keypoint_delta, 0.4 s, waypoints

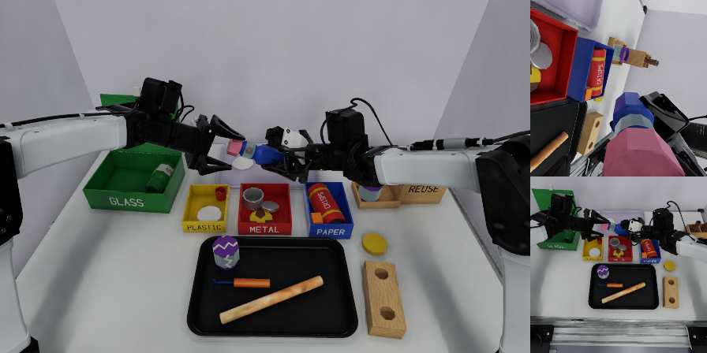R 13 461 595, -89 28 36, -19 48 -86, 44. L -68 440 586, 86 47 22, 41 -88 25, 71. Camera 677, 1 66 75, 100 -1 0

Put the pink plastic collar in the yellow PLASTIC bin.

R500497501491521462508479538 L503491506501486506502498508
